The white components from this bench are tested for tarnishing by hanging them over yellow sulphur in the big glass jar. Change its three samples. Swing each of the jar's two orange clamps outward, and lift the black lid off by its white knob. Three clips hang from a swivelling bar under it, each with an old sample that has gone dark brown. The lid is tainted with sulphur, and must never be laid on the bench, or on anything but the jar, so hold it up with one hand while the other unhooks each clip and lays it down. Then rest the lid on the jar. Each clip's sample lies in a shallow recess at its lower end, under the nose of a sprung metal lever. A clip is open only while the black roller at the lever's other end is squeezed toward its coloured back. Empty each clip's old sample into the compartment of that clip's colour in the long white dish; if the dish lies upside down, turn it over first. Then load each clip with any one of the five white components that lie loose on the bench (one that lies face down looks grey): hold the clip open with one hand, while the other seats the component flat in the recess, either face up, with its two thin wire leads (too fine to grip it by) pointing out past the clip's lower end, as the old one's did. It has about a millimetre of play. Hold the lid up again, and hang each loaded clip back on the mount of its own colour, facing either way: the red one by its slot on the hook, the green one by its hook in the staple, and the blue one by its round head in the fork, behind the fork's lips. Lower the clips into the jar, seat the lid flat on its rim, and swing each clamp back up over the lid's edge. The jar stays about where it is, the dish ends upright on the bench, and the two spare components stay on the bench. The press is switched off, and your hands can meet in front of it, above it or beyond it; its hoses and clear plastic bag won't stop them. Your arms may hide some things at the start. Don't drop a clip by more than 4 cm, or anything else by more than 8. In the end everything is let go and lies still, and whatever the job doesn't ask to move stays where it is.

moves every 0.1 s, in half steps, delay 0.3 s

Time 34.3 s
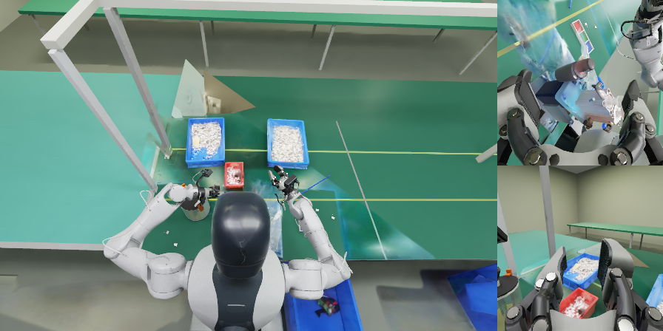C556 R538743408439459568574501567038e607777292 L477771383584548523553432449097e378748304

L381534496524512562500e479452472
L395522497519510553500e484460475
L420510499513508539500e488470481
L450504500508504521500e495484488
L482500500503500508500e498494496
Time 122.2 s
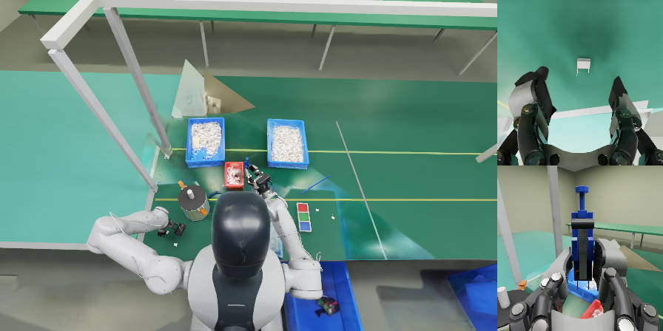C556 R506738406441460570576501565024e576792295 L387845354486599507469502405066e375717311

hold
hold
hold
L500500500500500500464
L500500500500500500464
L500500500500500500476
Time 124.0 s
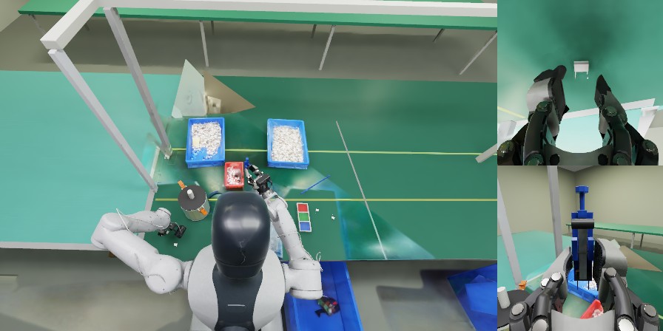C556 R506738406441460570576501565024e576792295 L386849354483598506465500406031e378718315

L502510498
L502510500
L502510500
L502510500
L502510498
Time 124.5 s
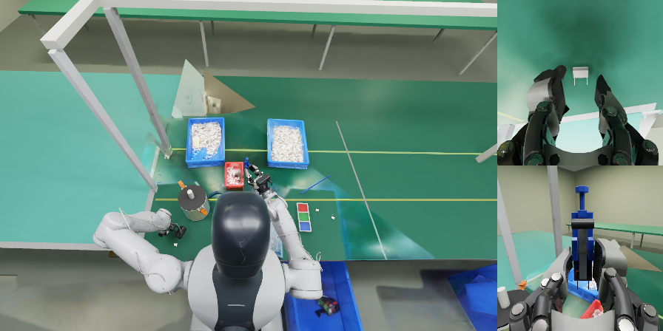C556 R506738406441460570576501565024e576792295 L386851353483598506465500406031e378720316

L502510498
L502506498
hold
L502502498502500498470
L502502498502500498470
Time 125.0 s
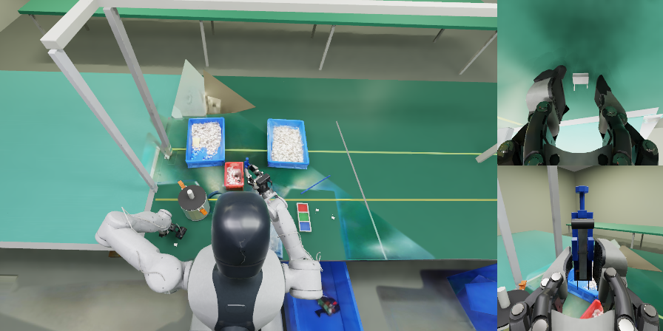C556 R506738406441460570576501565024e576792295 L386853353483598506465500406031e379721318

L502502496500500500482
L502502496498500500486
L502502496498500500486
L502502496500500498486
L502502496
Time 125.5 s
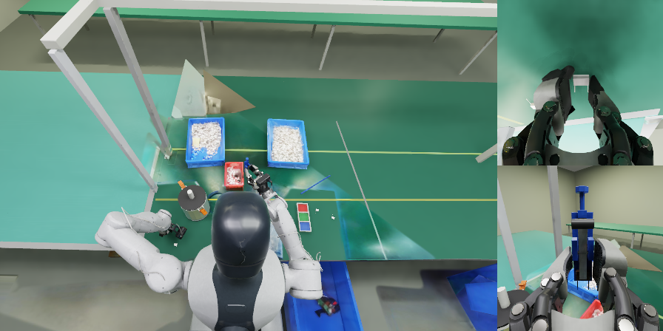C556 R506738406441460570576501565024e576792295 L386853354483598507465501406015e379721317

L504502498
L504502498
hold
L502502496
L502502496
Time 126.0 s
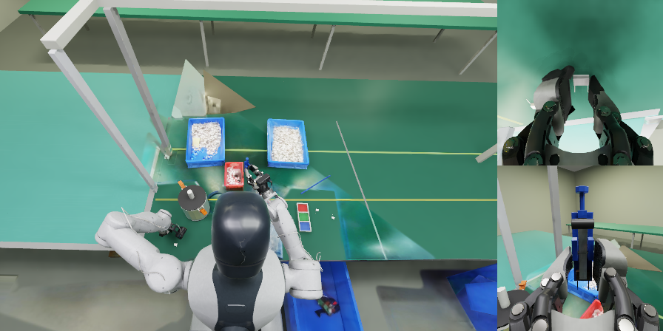C556 R506738406441460570576501565024e576792295 L386853354483598507465501406015e379721316

L502502498
L504502498
L504502496
L502502496
L502502498
L504502498
L504502496
L506496501502498496490e495498494
L514484517509496489490e486494477
L523464536518494476490e472488450
L529438560529492467490e461486425
L531414576537492463490e457488403
L531390584545494460490e460494389
L523366584551496459490e467502376
L517352575553498463490e479514373
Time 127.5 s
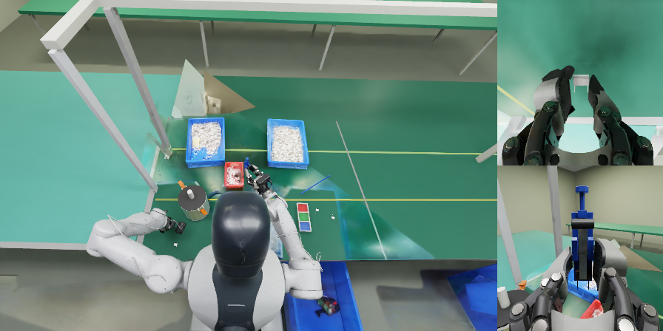C556 R506738406441460570576501565024e576792295 L391845362500598521470520407015e373719306

L507346562554500469490e489522378
L500358540548502476490e500528390
L496376526543502482490e506532407
L497402516533502487490e510528431
L499438506519502492490e508518459
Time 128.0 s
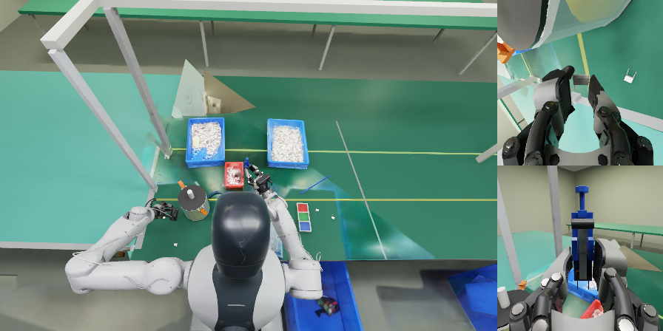C556 R506738406441460570576501565024e576792295 L395811380528575560484565426015e367721278

L500472504510502497490e503508484
L502490502
hold
hold
hold
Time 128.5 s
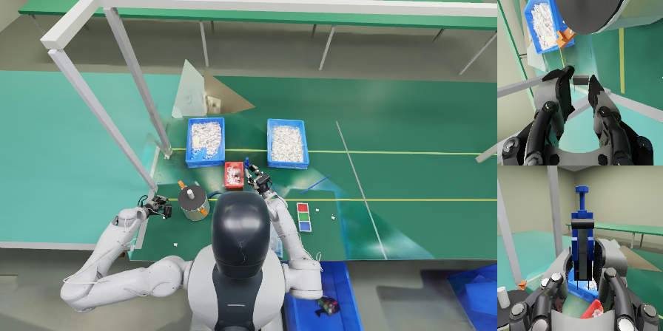C556 R506738406441460570576501565024e576792295 L394795382535560573488579440015e369726265

L508492505502504502490e498498504
L528476520506514503490e496494518
L559454535513528509490e493486539
L591432550519540514490e491478557
L623418551524554518490e495470575
L653408545528566522490e498464591
L677406529528576526490e505458602
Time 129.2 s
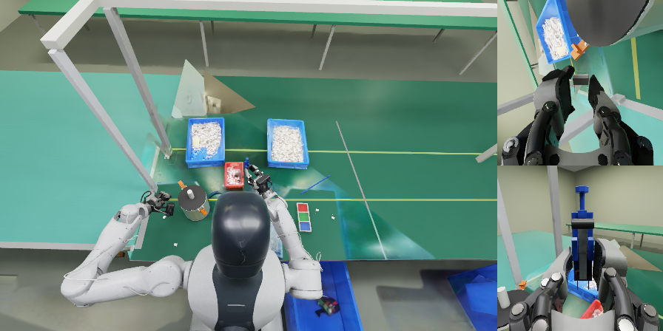C556 R506738406441460570576501565024e576792295 L402789387542557571477582448015e368724270

L699414503529586528490e516452611
L705416478533592531490e528444616
L700432450531596537490e542442617
L692450425532600539490e556442616
L676466406532600541490e570440610
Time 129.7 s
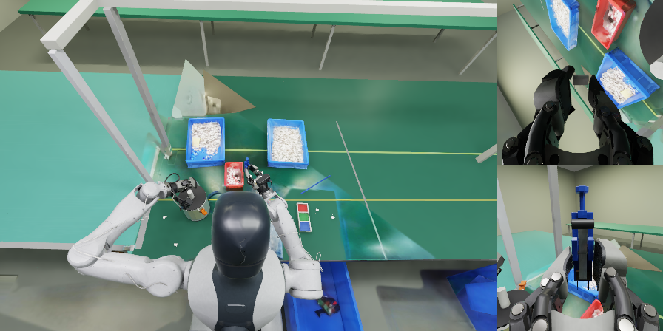C556 R506738406441460570576501565024e576792295 L443767393570554547440580498015e370714293

L649484395532598545490e581442601
L625494393532596545490e590444590
L600504399532590545490e595450580
L576510409532584543490e598454566
L559510422532576539490e595460554
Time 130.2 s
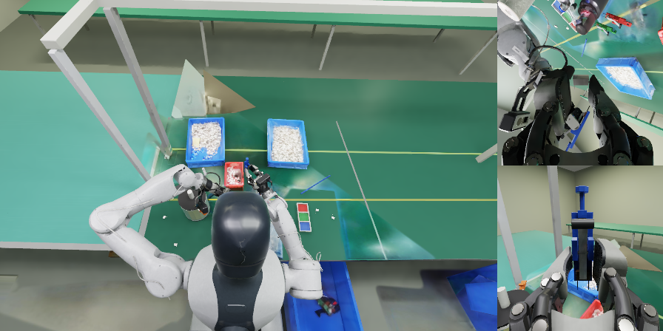C556 R506738406441460570576501565024e576792295 L485758372567575501447546571015e385700320

L547510438529566536490e590468542
L538508451527556530490e581474531
L529506461522544524490e566480522
L520504474516532519490e549486514
L513502485509520511490e531492507
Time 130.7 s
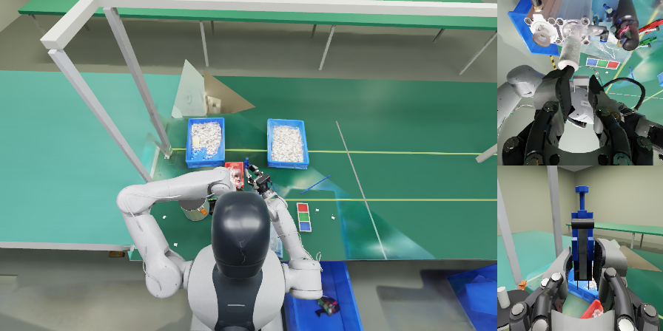C556 R506738406441460570576501565024e576792295 L501760354531595490497511599015e407690335

L505500493504508504490e512496503
hold
hold
hold
hold
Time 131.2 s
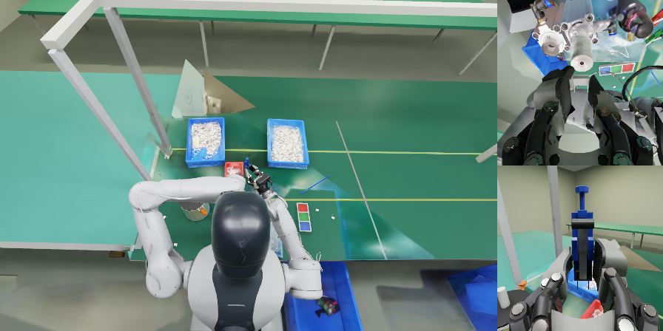C556 R506738406441460570576501565024e576792295 L505761349518598495516502599015e417687338

L500504500
L500508502
L500512502
L498514500e505484493
L498514500e507480491
L496510500
L498510500
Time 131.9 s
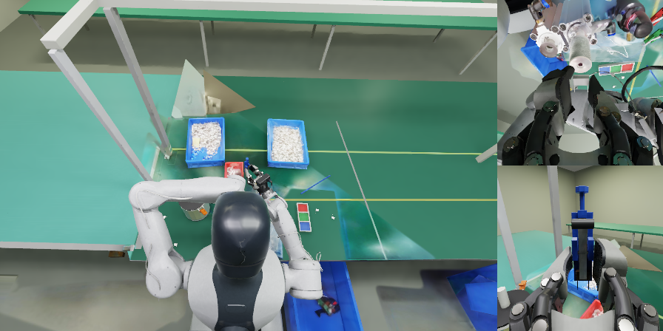C556 R506738406441460570576501565024e576792295 L505762350519598496517501599015e417687338

L500512500
L500512498
L500514498e506492497
L500510498e506488495
L496504498
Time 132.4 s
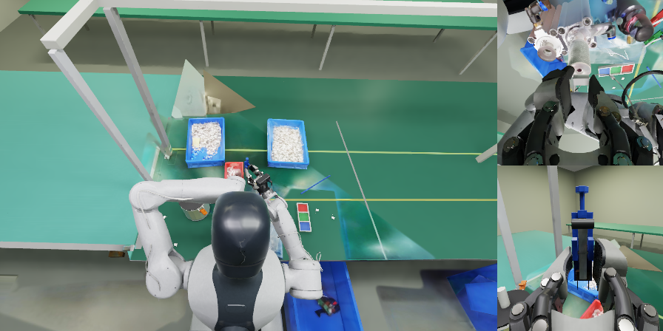C556 R506738406441460570576501565024e576792295 L505764350519598496517501599015e418685337

hold
L500502498500500500514
L500502500500500500514
L500502500498500500512
hold
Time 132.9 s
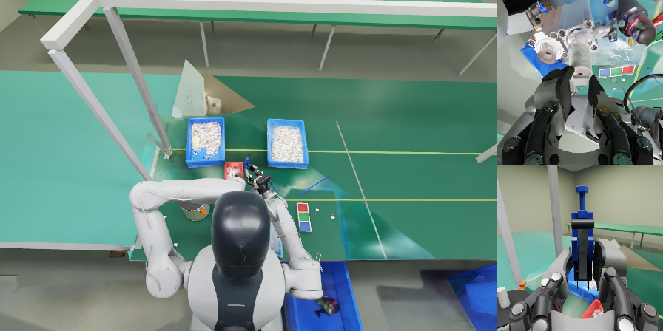C556 R506738406441460570576501565024e576792295 L505765350519598496517501599016e419684336

hold
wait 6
L498484500e500494496
L498456500e497482486
L502444504e497478484
L503464506e497486490
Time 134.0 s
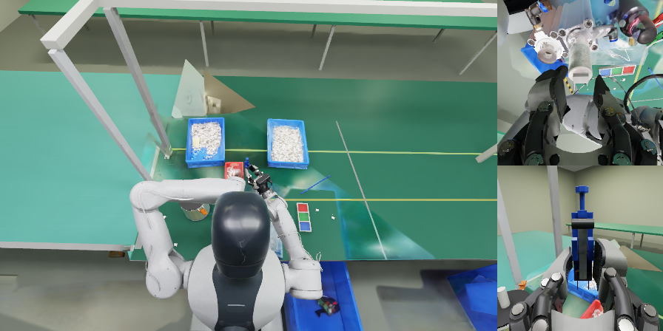C556 R506738406441460570576501565024e576792295 L505765350519598495517502599028e419684336

L500488504
hold
hold
hold
L504498500497496494500e492504501
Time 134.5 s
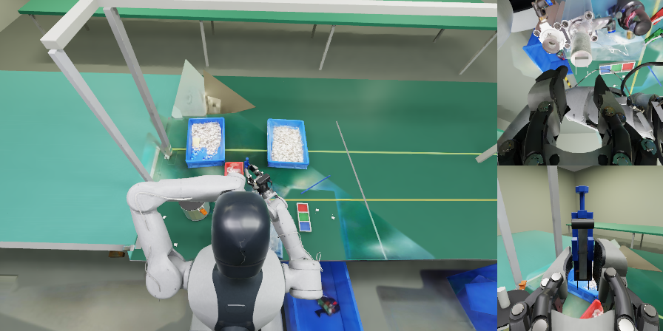C556 R506738406441460570576501565024e576792295 L505758350519598495517502599028e417682334

L516496501486488479500e470524505
L527494506472474460500e442552507
L528488522461460443500e416578503
L520480546454446434500e399596491
L497478577454434430500e393606473
L467482605456426432500e393606451
L432498620459422439500e402598434
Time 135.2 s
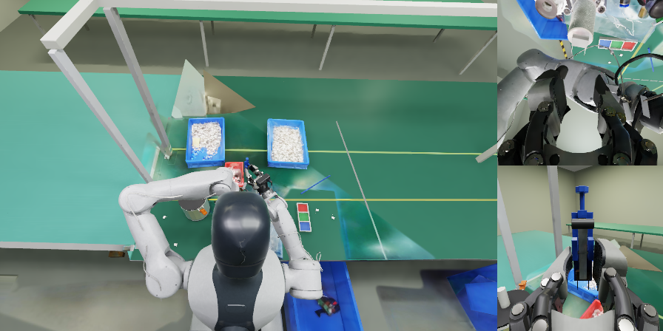C556 R506738406441460570576501565024e576792295 L510756353551584483499520598028e406692334

L406514621465424449500e417582427
L391528608473432462500e435562425
L401530581480446474500e454542438
L434524548489466485500e474522460
L472512519495486494500e490508483
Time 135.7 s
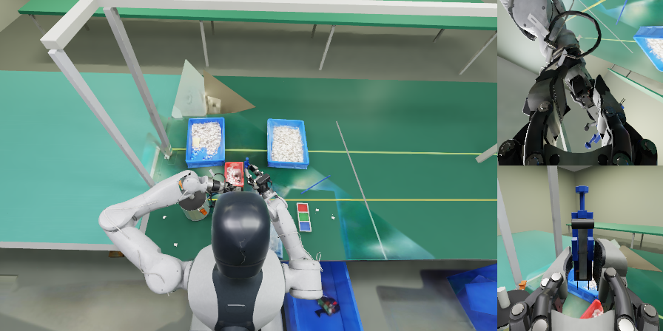C556 R506738406441460570576501565024e576792295 L497754379591541510464561571028e383714322

L494504503
hold
hold
hold
hold
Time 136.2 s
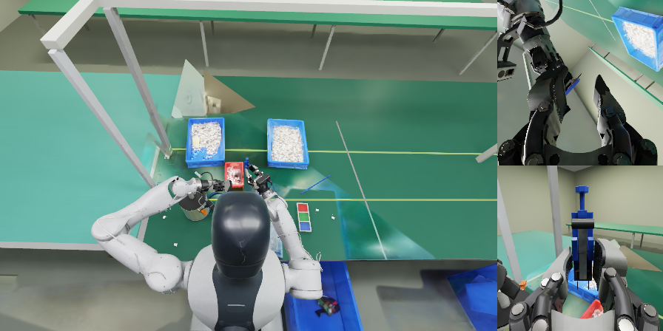C556 R506738406441460570576501565024e576792295 L486757388590534526457569558028e377720314

L504498504497496494500e500506502
L513492513488488477500e502520502
L518490526478476458500e502540504
L510498543469464446500e504556502
L489516557461454441500e506566495
L466536565457448444500e505568490
L447556561458448452500e505564484
L446560547465456465500e505552484
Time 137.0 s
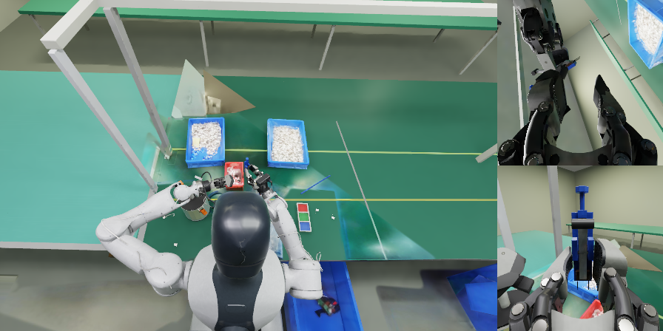C556 R506738406441460570576501565024e576792295 L488755395590510542473589537028e377727314

L462546527476472480500e503532488
L485520509491490491500e502514496
L498504502
hold
hold
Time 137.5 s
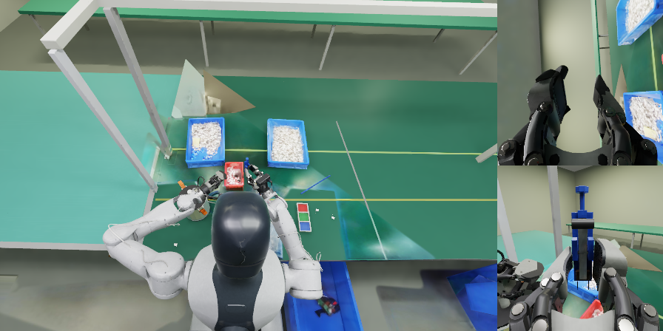C556 R506738406441460570576501565024e576792295 L478765407571500571497600503028e378739311

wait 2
R519516482498500498490
R535532465496500496490
R533534469
R508524503487500487490
R491514533478498480490
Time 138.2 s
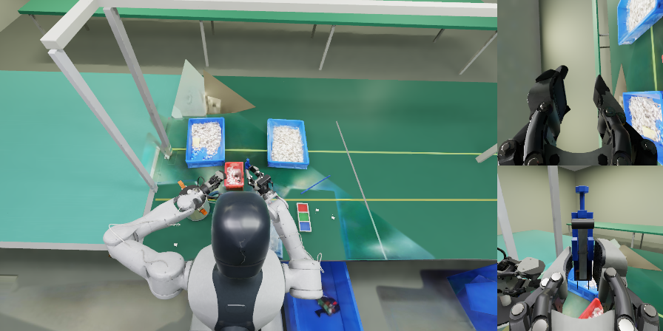C556 R508739404441461570576501565024e578792294 L478765407570499571498600504028e378740311

R484500546476498476490
R480498550476500474490
R478498546478498474490
R476498542476498476490
R475502536476498476490
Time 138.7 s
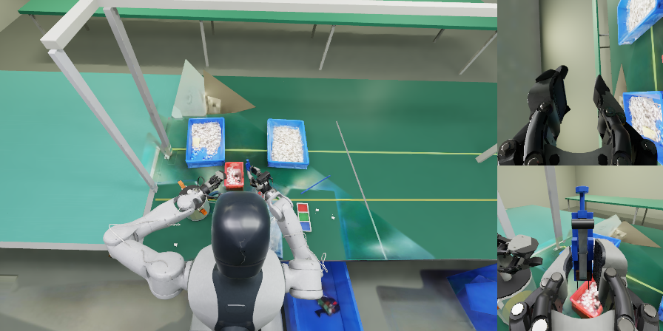C556 R508746408436484575576501565024e582790296 L478765407570499571498600504028e378740311

R473502531476498476490
R474506522476498476490
R473506516476498476490
R475512510474498476490
R474512504474496476490
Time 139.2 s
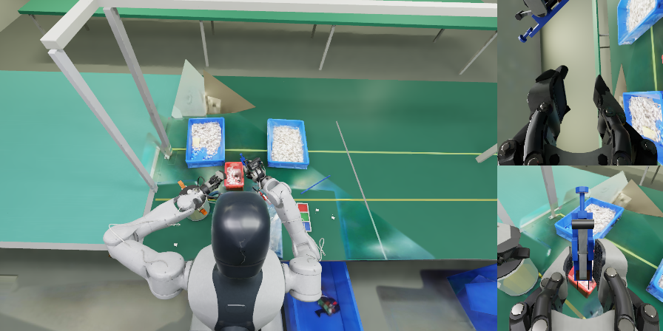C556 R503751418435518574575499566024e579783314 L478765407570499571498600504028e378740311

R472516496476496476490
R473518490476498474490
R472524482474498474490
R472524478474498476490
R472524474476496478490
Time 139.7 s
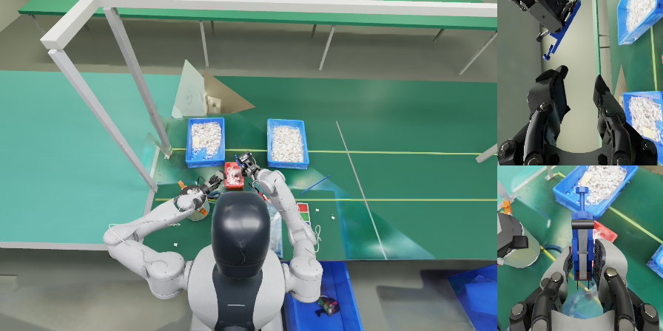C556 R498757419442550564574499567024e574773328 L478765407570499571498600504028e378740311

R476520474480496482490e501452534
R480516478485498485490e513452531
R497508494493500487490
R497508494495500490490
R493510491493500493490
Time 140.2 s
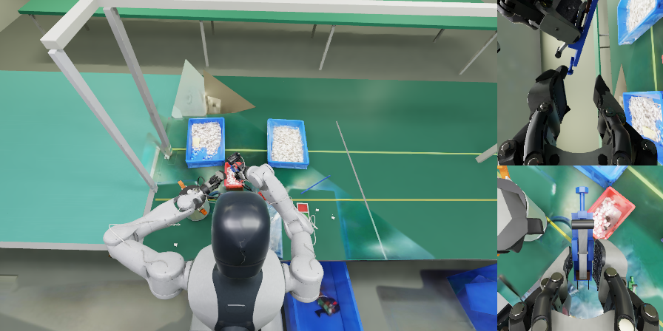C556 R491764412452572550572500569024e569764336 L478765407570499571498600504028e378740311

R489510487491498493490e514462517
R491506491493500493490e520454520
R504504500497502490490
R500506496495500492490
R495508490491498493490e505468514
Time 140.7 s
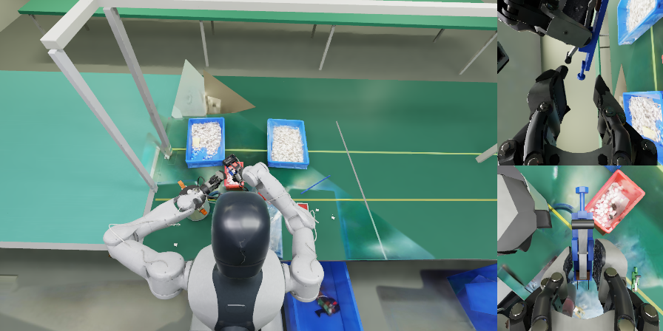C556 R489768409457579544572500570024e571757340 L478765407570499571498600504028e378740311

R493504493496498496490e513462513
R502498504
R506498503
R500498500
hold
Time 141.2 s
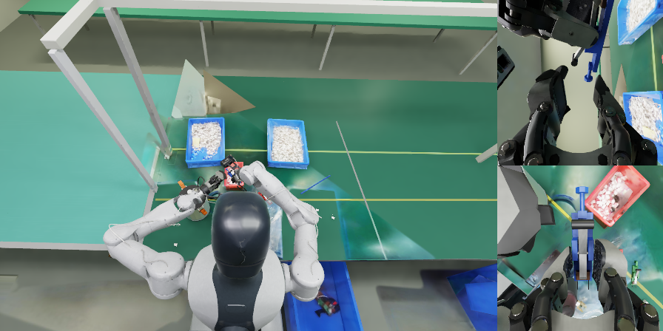C556 R489769408462583540571499570024e573750343 L478765407570499571498600504028e378740311

hold
L509502507500498500527
L515502515500498500527
L520502516500500500517
L516502517
L513500515
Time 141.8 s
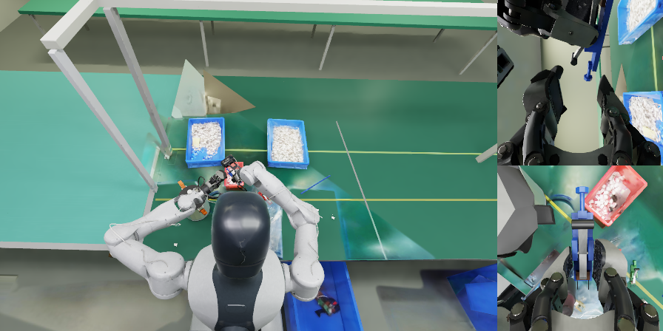C556 R489769408462583540571499570024e573749343 L479766408570499571498600503045e379740311

L511500513502498500500
L511498513
L511500511
L509500511
L507500511
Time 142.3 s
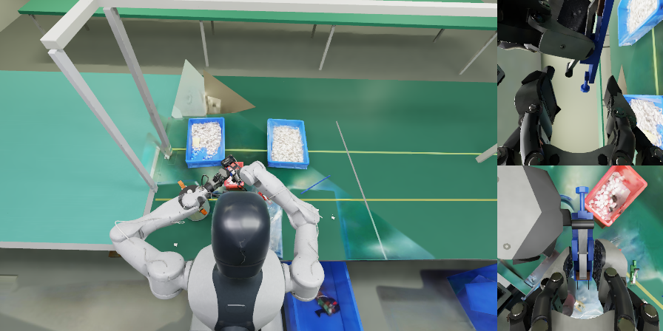C556 R489769408462583540571499570024e573749343 L483767411570499572498600504054e382743315

L507498509
L507498507500498500500
L507498507
L507498507
L505498510
